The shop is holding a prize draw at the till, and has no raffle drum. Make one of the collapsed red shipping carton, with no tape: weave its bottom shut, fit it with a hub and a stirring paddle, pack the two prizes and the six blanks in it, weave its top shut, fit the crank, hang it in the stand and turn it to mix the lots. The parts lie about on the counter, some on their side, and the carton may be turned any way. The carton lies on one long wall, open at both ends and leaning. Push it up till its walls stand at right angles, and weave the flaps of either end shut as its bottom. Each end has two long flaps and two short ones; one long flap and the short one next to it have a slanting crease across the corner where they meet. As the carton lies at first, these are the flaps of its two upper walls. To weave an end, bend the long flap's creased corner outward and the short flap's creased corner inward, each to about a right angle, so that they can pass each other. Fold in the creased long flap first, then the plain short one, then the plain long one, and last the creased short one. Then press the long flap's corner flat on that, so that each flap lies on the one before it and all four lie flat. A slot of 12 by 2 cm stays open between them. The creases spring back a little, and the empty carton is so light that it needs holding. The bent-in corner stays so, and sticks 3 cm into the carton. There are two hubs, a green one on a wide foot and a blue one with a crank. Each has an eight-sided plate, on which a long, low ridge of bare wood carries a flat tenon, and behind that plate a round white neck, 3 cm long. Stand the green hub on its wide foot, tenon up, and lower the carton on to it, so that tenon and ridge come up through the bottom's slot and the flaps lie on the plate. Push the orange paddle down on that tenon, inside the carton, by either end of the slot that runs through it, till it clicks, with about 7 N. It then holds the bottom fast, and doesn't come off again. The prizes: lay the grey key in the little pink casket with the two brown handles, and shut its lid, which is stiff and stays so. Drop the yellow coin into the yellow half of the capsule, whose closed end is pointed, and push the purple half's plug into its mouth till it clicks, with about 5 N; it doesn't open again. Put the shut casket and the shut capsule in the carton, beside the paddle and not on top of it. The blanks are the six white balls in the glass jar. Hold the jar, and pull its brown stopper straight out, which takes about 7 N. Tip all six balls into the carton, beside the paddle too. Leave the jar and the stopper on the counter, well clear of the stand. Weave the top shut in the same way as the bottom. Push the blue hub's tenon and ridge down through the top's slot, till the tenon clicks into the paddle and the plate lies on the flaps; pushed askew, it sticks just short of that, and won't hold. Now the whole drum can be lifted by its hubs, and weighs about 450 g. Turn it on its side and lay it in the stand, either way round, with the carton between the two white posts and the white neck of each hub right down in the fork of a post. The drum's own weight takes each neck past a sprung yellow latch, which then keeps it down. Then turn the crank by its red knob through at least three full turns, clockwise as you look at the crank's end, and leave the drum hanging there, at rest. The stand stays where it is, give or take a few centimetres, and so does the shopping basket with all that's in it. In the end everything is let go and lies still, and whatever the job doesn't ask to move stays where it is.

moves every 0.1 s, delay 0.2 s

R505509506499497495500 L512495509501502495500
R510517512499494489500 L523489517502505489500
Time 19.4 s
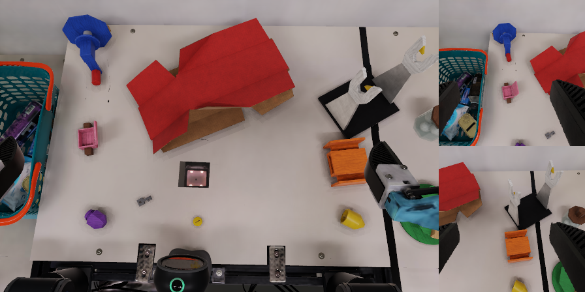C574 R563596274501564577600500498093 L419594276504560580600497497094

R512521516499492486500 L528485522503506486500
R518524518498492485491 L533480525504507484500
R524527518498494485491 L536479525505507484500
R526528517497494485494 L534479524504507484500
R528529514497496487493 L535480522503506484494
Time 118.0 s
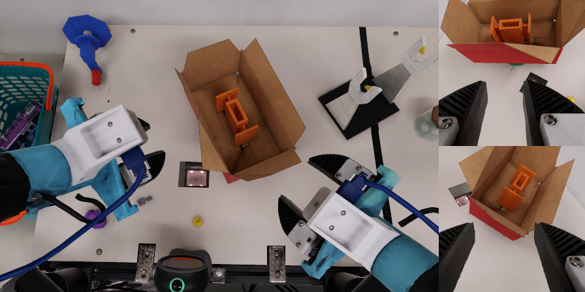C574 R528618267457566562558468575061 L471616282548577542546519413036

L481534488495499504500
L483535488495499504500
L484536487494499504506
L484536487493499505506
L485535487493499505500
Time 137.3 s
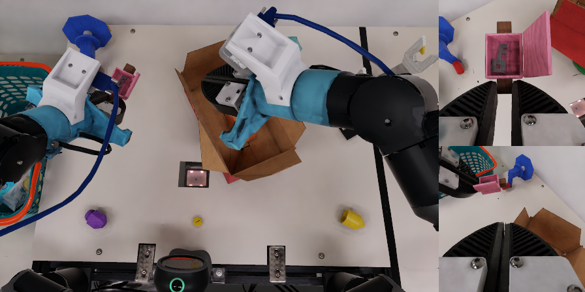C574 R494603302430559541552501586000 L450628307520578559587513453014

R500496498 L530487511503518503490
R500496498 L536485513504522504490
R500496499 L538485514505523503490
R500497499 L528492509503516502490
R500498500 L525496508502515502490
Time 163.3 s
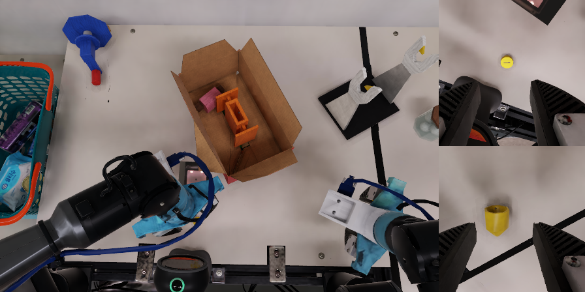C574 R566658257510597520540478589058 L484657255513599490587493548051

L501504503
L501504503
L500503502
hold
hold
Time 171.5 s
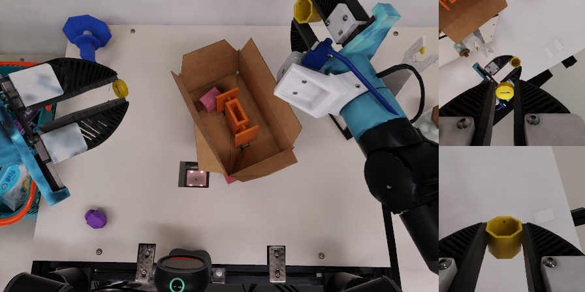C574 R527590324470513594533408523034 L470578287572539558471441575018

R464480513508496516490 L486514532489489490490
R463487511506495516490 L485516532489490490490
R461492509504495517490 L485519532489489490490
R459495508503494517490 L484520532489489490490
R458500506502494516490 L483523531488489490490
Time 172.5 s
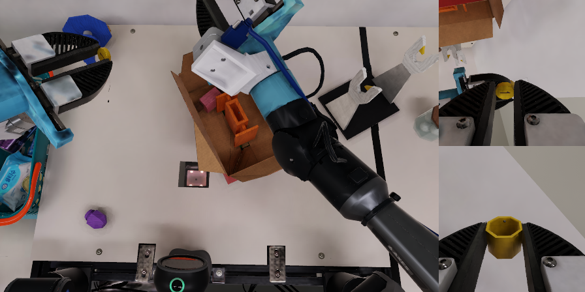C574 R495587331455491589562425524034 L459592306565544563443474578018

R464511498498494513490 L482527526489490491490
R473508498499496510490 L485521521492492493490
R474510497498496509490 L490512514495494495490
R471511495498495509490 L495504509498496497490
R466515494496494511490 L496502508499496497490
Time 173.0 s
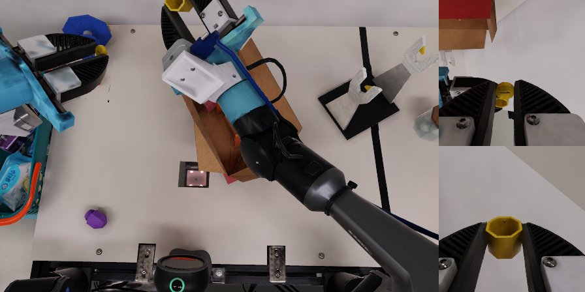C574 R482592329450489586568434532034 L454600311563546562435487575018

R475511495498496509490 L496502508500497498490
R475513493497496508490 L496502508500497498490
R474514491497495509490 L497502506
R471516491496494510490 L498502504
R477512492497496508490 L499501502
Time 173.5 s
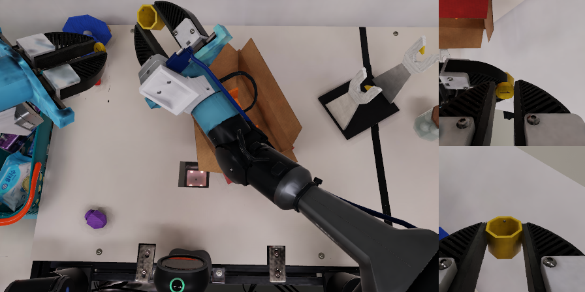C574 R471599327445489583571443540034 L454600313562546563433489574018

R480510493498496506490
R483507493499497506490
R484506494499497506490
R486506494500497505490
R489504495500498504490
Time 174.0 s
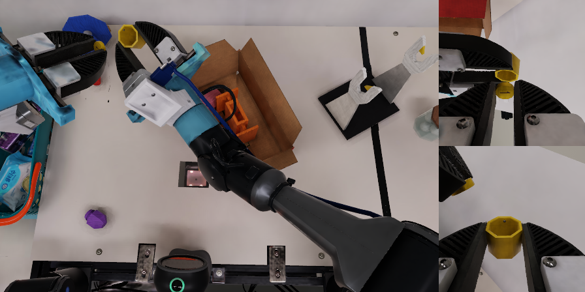C574 R462606323441490580573451548034 L453601314562545564432490573018

R491502496500498504490
R491500496501498504490
R492500497501499504490
R492500497501499503490
R492501497501498503490
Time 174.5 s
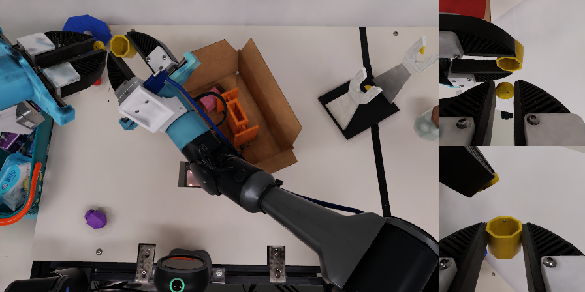C574 R458610322439491579573455552034 L453601314562545564432490573018

R495499498501499503490
R497498499501500503490
R498496499
R498496500
R499496501
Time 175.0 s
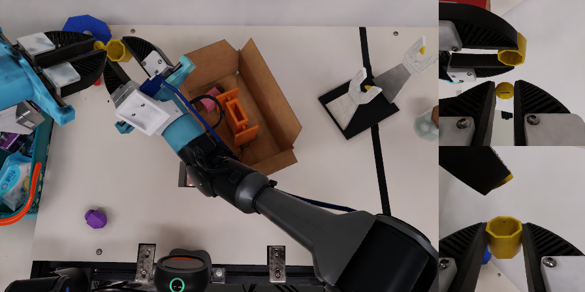C574 R456611321438491578573457553034 L453601314562545564433490573017

R500496501
R500497500
R500498500
hold
hold
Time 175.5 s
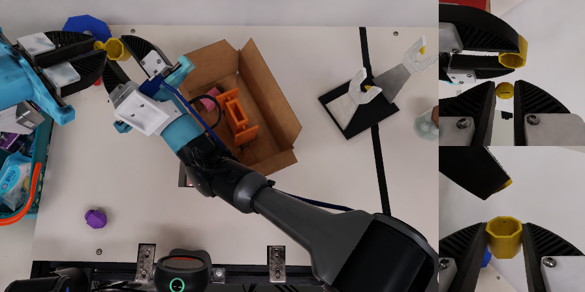C574 R456610321438489578574457552034 L453601314562545564433490573017

hold
L503505507
L507510514
L506513516
L507513513
L505508507
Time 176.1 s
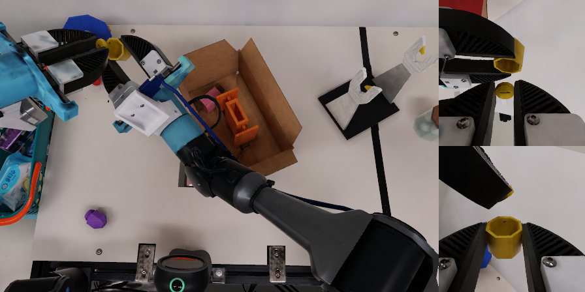C574 R456610321438489578574457552034 L453603316562546564432490573017

L504503503
L503499500
L503498499
L504498499501501500516
L503499499501501500516
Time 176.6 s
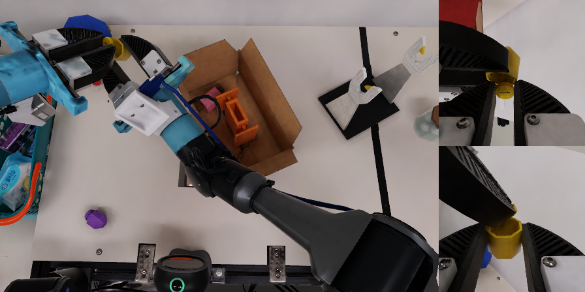C574 R456610321438489578574457552034 L454606319561546564432490572017

L502499499501501500513
hold
hold
hold
hold
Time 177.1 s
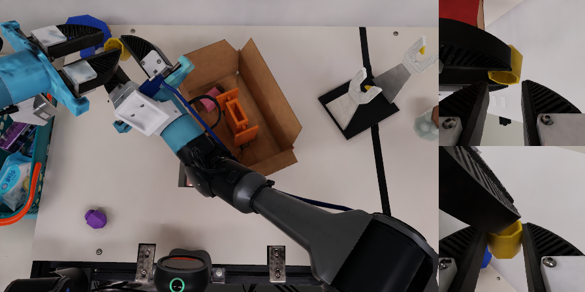C574 R456610321438489578574457552034 L455606319562545564433489573032

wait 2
L495489492502500503500
L490480485503500506500
L484482482506501513500
L480490482508502518500
L478499484509503521500
L477503485510503523500
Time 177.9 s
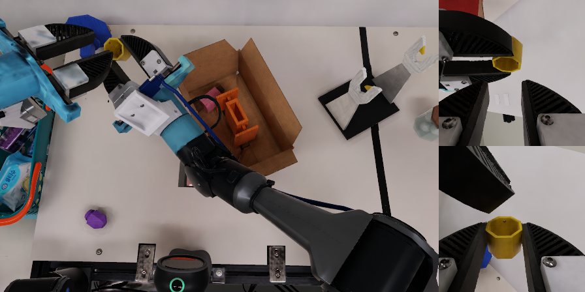C574 R456610321438489578574457552034 L453602315559547566434481573032

L477505484509503524505
L477508483508503524505
L476508484507503525505
L476509483507503525500
L477510482506503525500
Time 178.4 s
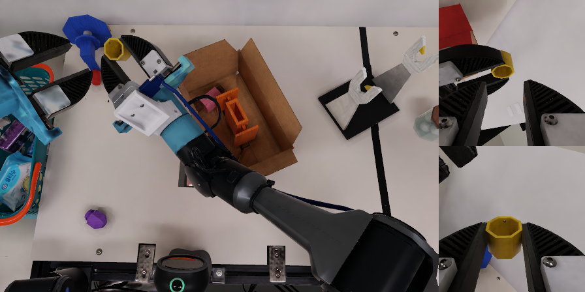C574 R456610321438489578574457552034 L445602309548553570447453571037

L477510482506503525500
L477511482505504525500
L478511481505505525500
L480512480504506525506
L481514478503506526506
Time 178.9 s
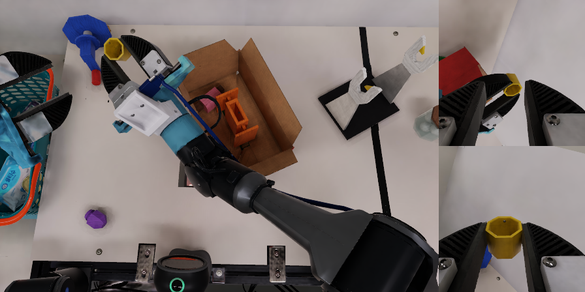C574 R456610321438489578574457552034 L436605302533559573469433568038

L483517477501507526506
L484520476500507525500
L486524474499508525505
L488528472497509524500
L492532472495510522506
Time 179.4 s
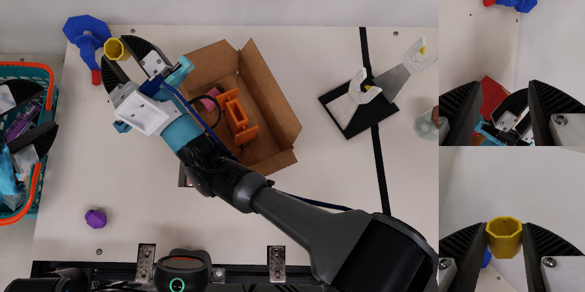C574 R456610321438489578574457552034 L431611294521565573499425566047

L494535472493511519500
L496530477494509515500
L499530477493508512500
L501531477492508511500
L502534476490507510500
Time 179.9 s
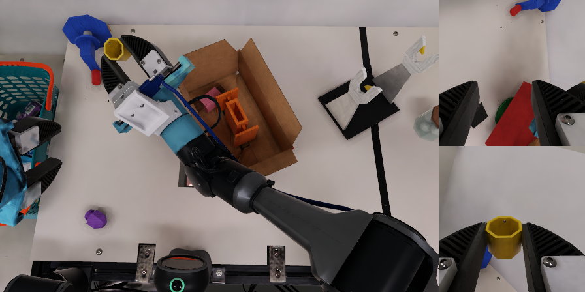C574 R456610321438489578574457552034 L430623283515574566526433569053

L502536474489506509508
L503536474489506507508
L503535473489505507500
L500523482492503505500
L499522481492502505500
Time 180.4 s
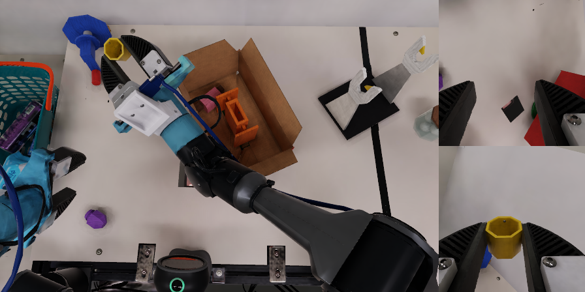C574 R456610321438489578574457552034 L434638272514583553542446573060

L499525478491503506500
L500529475490503506500
L497523481492501505500
L495518484493500505506
L495515485494501505506
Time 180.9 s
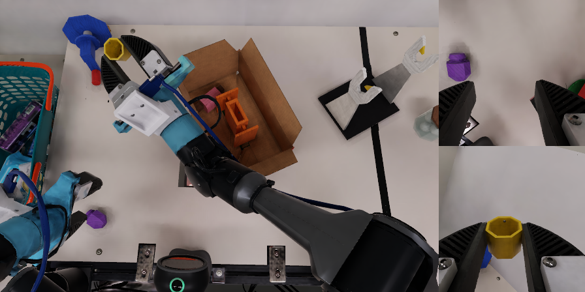C574 R456610321438489578574457552034 L436648263513590541549458576061

L494515485494501505500
L494514488495500505500
L494511490496500505500
L494509492496499504500
L493508493497499504500
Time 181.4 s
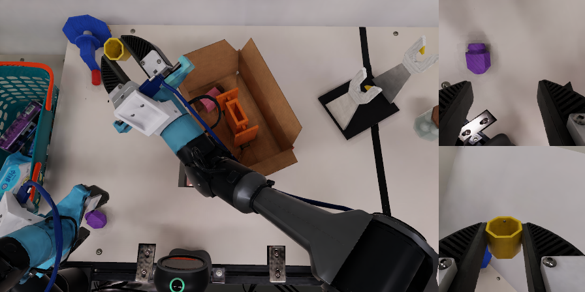C574 R456610321438489578574457552034 L437654257512593534552465578066

L493508494497499504500
L494508493497500504500
L494508494497500504500
L494506496497499504500
L494504498498499504500
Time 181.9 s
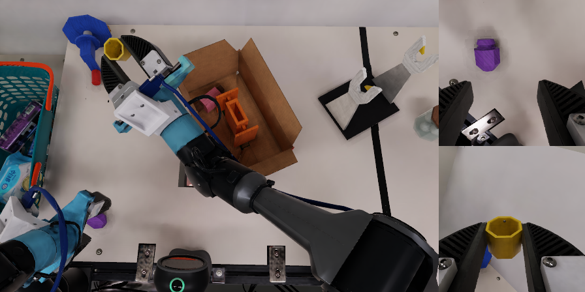C574 R456610321438489578574457552034 L436657254510595530554469578066

L495502499499499503500
L495502499499499503500
L494502499499499503500
L494502500499499503500
L494501500499499503500
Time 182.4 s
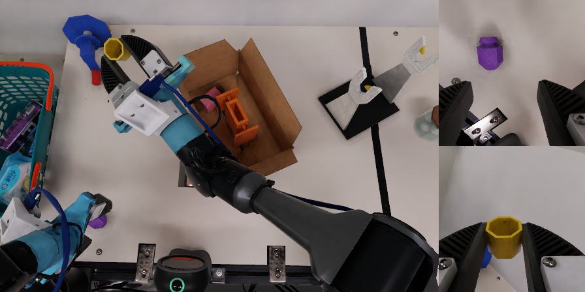C574 R456610321438489578574457552034 L437657253510595529554470579066

L496501500
L497500501
hold
hold
hold
